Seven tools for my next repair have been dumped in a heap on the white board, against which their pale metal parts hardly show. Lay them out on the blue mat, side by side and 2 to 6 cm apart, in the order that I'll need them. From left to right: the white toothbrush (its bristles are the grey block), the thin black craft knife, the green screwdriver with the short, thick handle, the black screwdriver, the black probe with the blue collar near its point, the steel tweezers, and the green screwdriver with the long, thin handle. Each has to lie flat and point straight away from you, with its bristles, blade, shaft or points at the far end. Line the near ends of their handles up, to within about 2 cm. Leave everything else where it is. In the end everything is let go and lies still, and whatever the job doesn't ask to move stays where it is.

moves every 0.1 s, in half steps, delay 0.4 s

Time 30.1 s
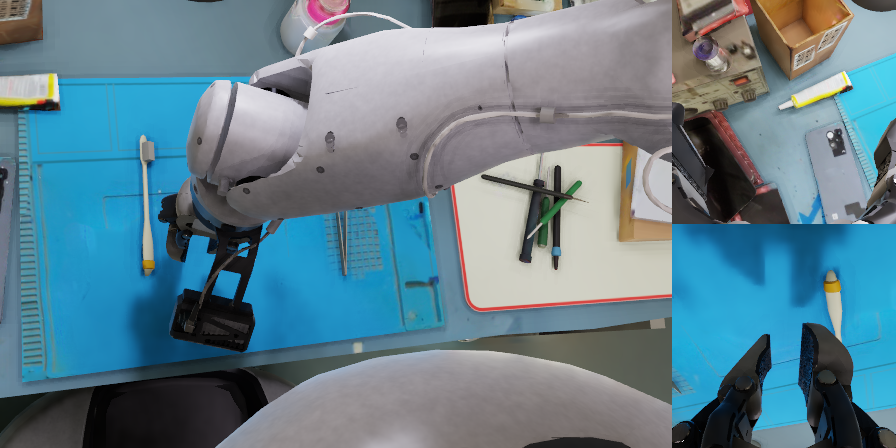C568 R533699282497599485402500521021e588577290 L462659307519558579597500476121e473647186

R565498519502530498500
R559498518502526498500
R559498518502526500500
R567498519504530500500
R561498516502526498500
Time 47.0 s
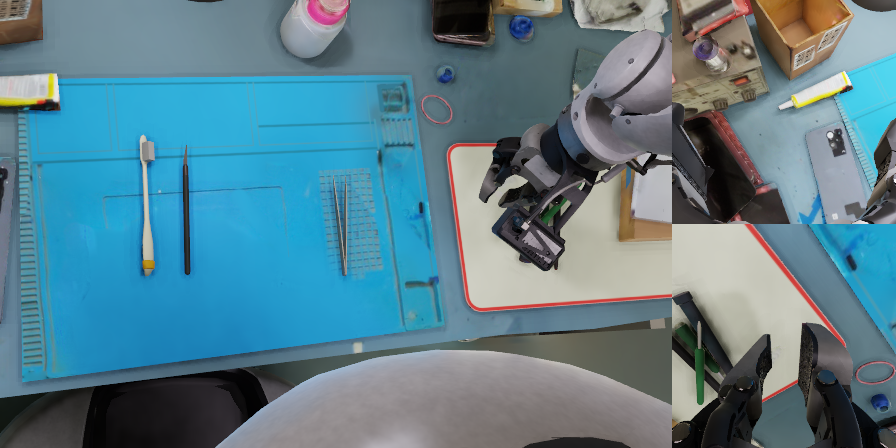C568 R620700300487597480417500556020e643567283 L462659307519558579597500476121e473647186

R547500509502510498500
R542500507500508498500
R543498509500510500500
R549500510502510500500
R540502507500508500500
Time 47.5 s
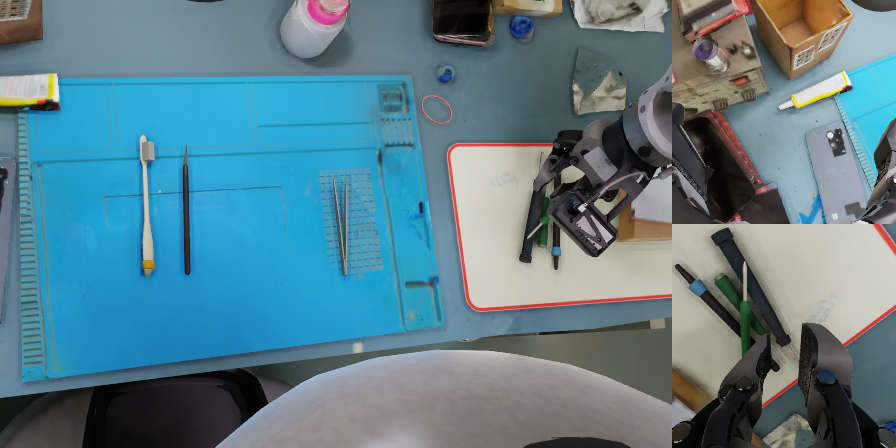C568 R637701303484597483425500566020e652568278 L462659307519558579597500476121e473647186

R534500504500506498500
R528502502500506498500
R522502502
R518500503
R516502499500504500500
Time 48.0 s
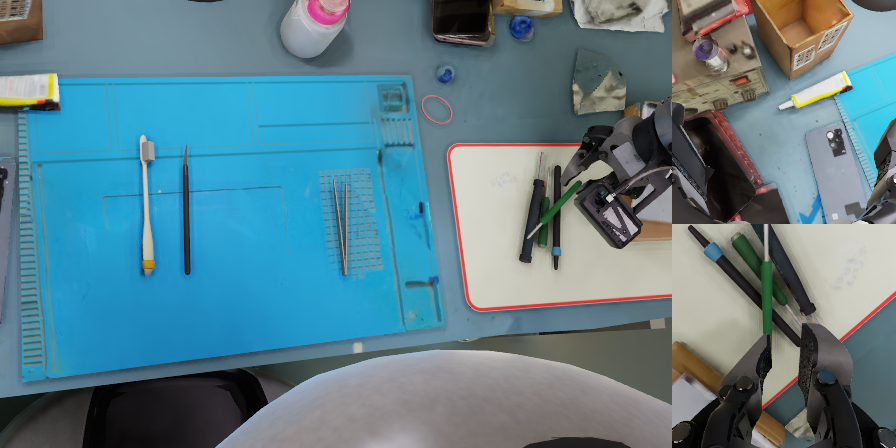C568 R646700305483597484430500571020e655569277 L462659307519558579597500476121e473647186

R516502499
R516502499
R516500501500502500500
R512500499
R508502499
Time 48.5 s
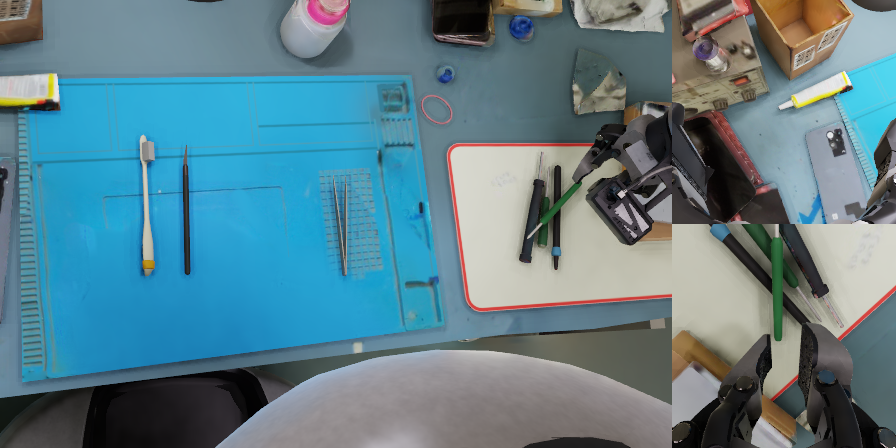C568 R650700306483597485432500573020e656570276 L462659307519558579597500476121e473647186

R504502498
R504502498
R504500498
hold
hold
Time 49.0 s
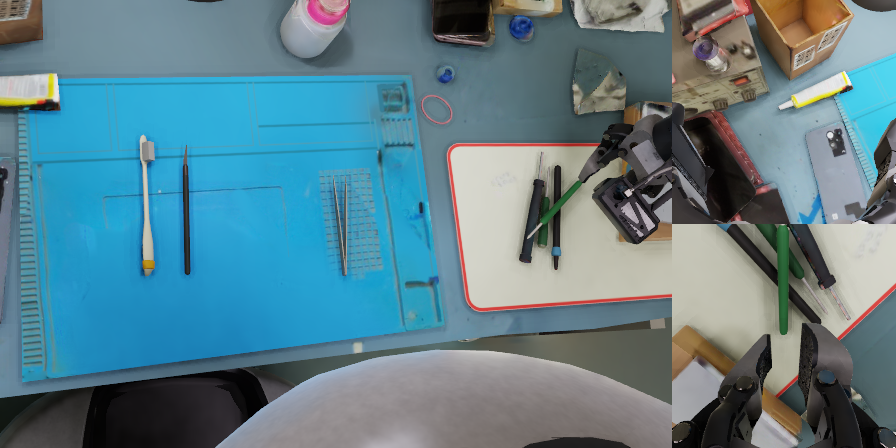C568 R652700306483597485433500574020e656571276 L462659307519558579597500476121e473647186

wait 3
R500516498
R502534498
R498540496
R498536498
R498528500
R498522500
R496512500500502500495
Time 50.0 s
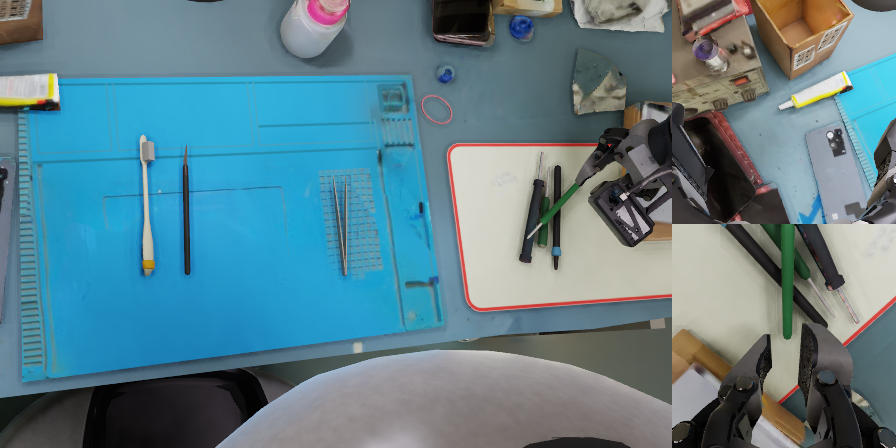C568 R653704306483597485433500574020e656574276 L462659307519558579597500476121e473647186

R496504500500502500495
R496500500500500500491
R496500500500500500492
R498500500500500500494
R498500502500500500495
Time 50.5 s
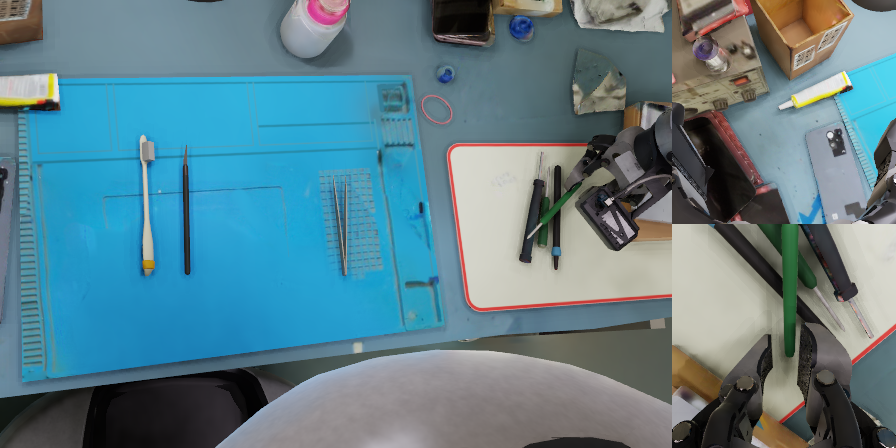C568 R653710306483597485433500574017e656578278 L462659307519558579597500476121e473647186

R498500502500500500495
R498500502500500500495
R498500500500500500495
R500492500500500500505
R500486500
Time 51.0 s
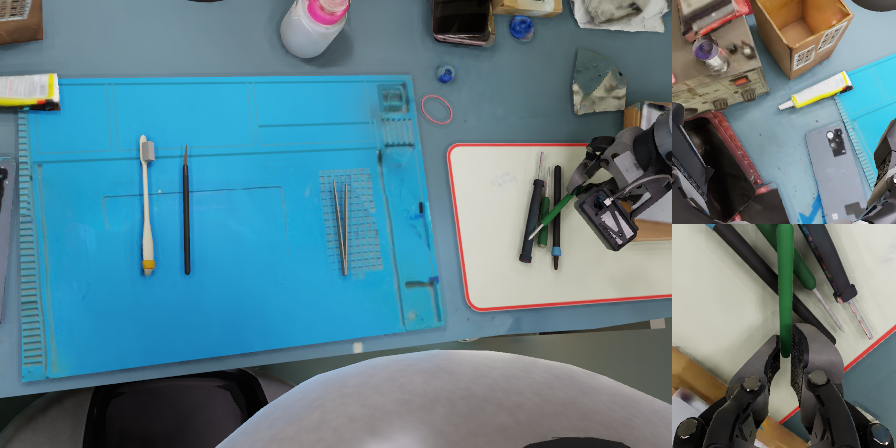C568 R653710306483597485433500575007e656578278 L462659307519558579597500476121e473647186

R502482500
R502480498
R502472498
R502464500
R502460500
R502460500
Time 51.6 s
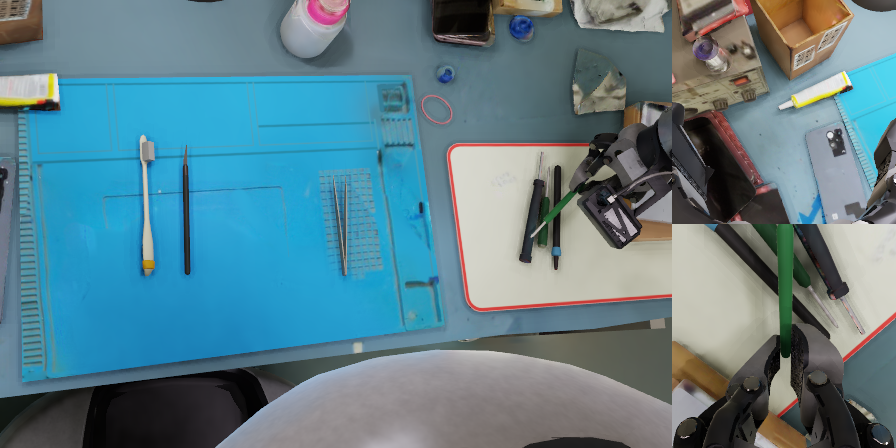C568 R653707306483597485433500574007e656576277 L462659307519558579597500476121e473647186

R502476500
R502490500
R502498496
hold
hold
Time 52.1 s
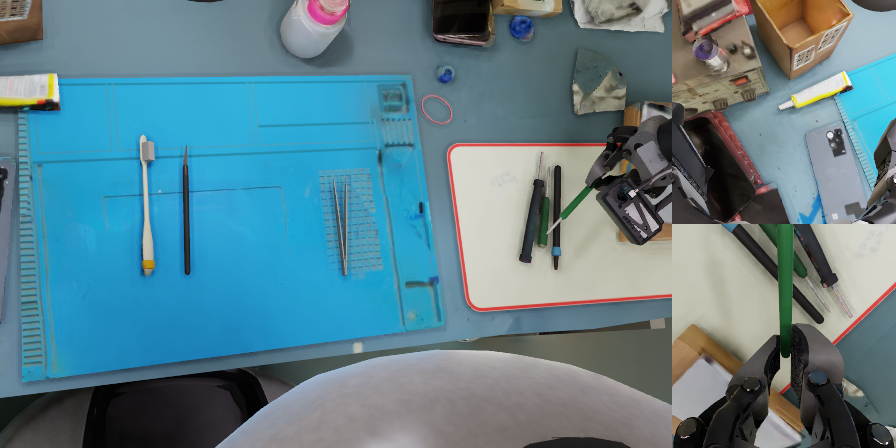C568 R653699306483597485433500574007e657569275 L462659307519558579597500476121e473647186

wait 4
R484500495498514500500
R467502490498530498500
R455500487500536498500
R451498486500536500500
R451498486500536500500
R453500487498536500500
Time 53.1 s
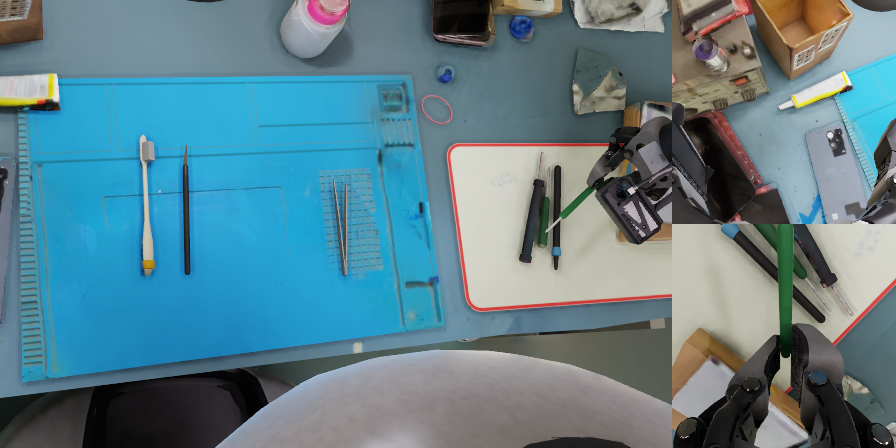C568 R651698305483597485439501580007e658568274 L462659307519558579597500476121e473647186

R453500487498536502500
R453500487498536500500
R453500487498538500500
R453498487500536500500e515506485
R455498487500536500500e515506487
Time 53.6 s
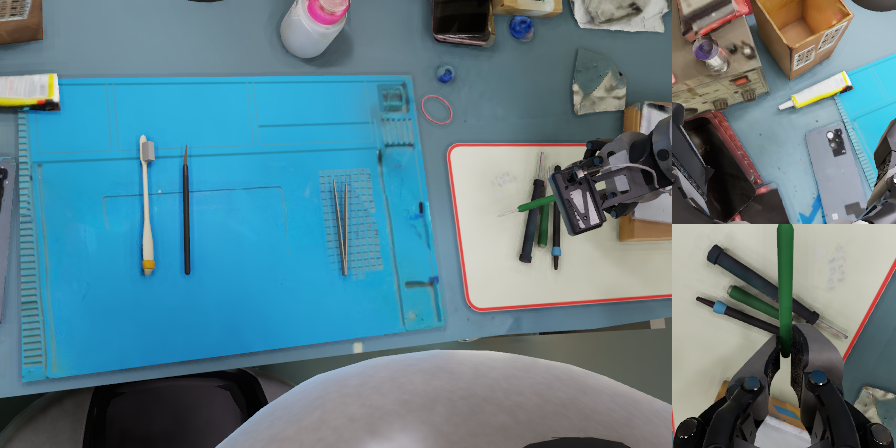C568 R640699301481598490470503595007e661567270 L462659307519558579597500476121e473647186

R451498486498538502500
R453500487498536500500
R453500485498536500500
R453502481496536502500
R455502481496536502500
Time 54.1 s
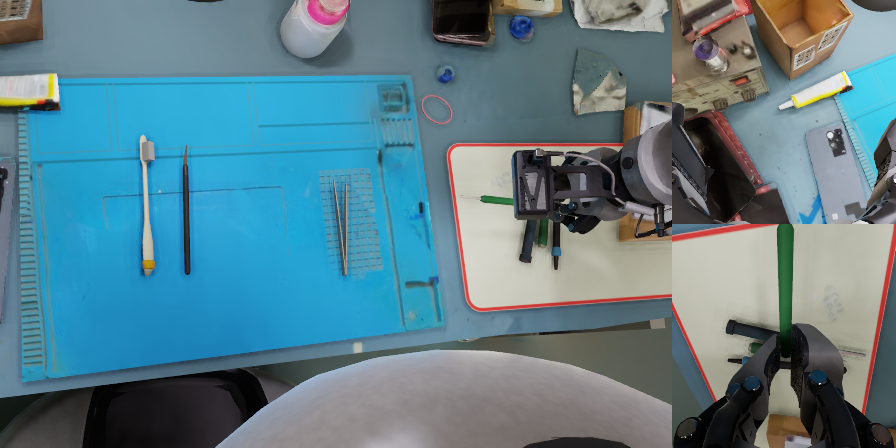C568 R630699297479598496506505600007e664568267 L462659307519558579597500476121e473647186

R455502481496536502500
R453502481496536502500e512524495
R453502481496536502500e512528495
R453502481496538502500
R453502481498538502500
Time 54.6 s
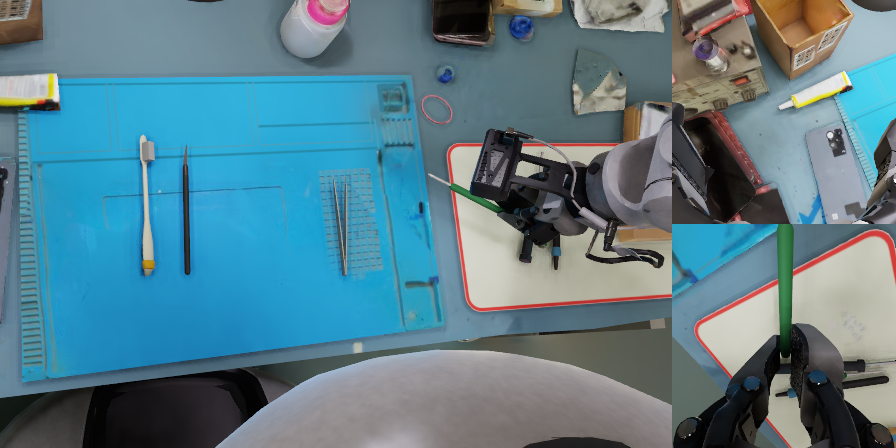C568 R619699294479598502540507592007e664570267 L462659307519558579597500476121e473647186

R453502479498536502500
R454502477496536504500
R453502479496536504500
R453504481496536504500
R451506479496536504500
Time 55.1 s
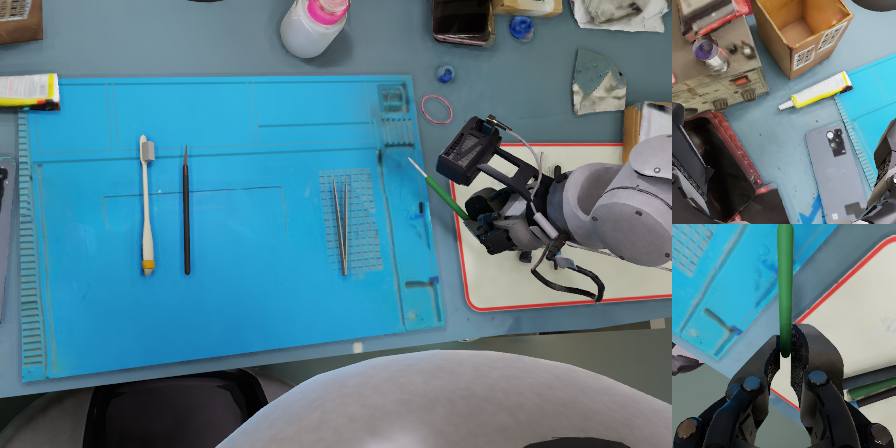C568 R608699290480598507569509572007e666576267 L462659307519558579597500476121e473647186

R453508479498536504500
R454510477498536504500
R456514477496536504500
R458518477496534504500e478542523
R473512482496520502500e476516526
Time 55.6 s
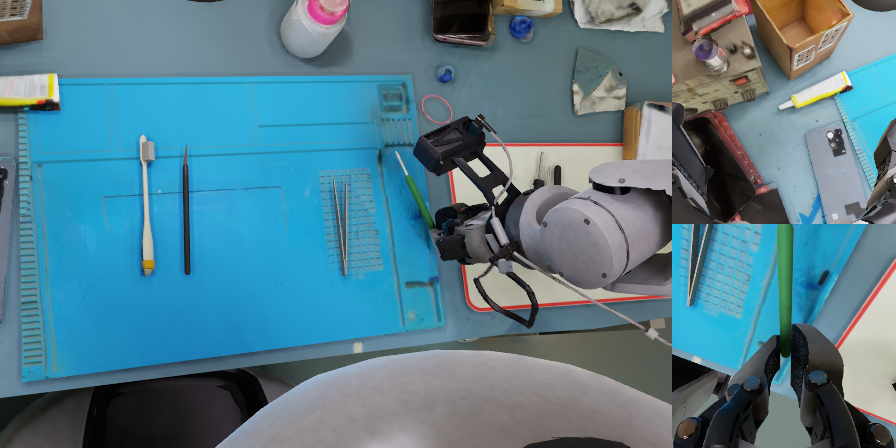C568 R597700287481597512589512543007e665584269 L462659307519558579597500476121e473647186

R481516489498514500500
R484522493500520502500
R485524489498522502500
R491516491498514500500e476502522
R494514496
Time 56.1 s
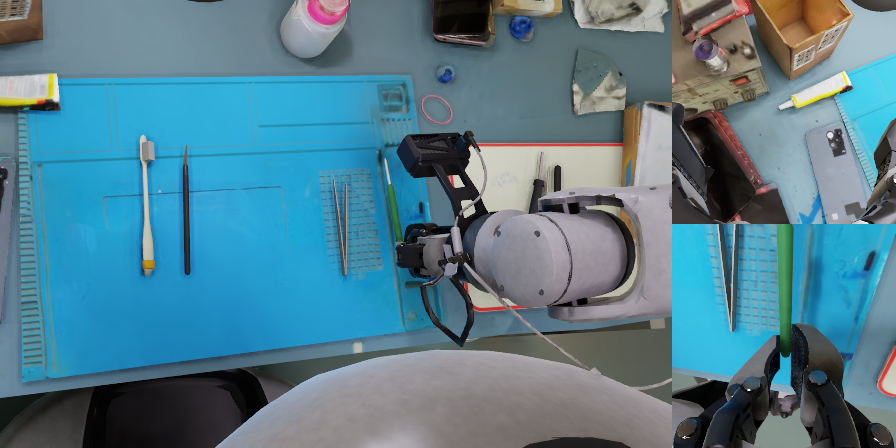C568 R588702283483597516598514516007e662593273 L462659307519558579597500476121e473647186

R500514500
R500514500e476488522
R500516498e472484526
R502514502
R502512502
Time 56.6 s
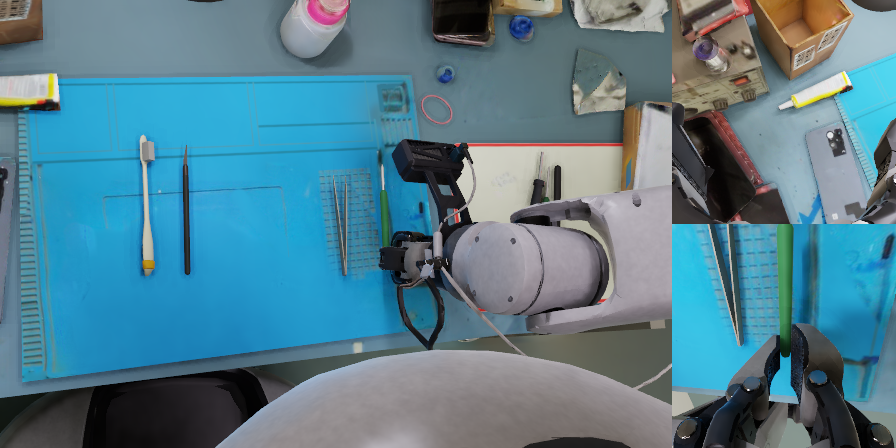C568 R586707282484597518599515505007e658596276 L462659307519558579597500476121e473647186

R500510498e475486520
R500506496498500500514e476484520
R502500502500498498511
R500500502500500500507
hold
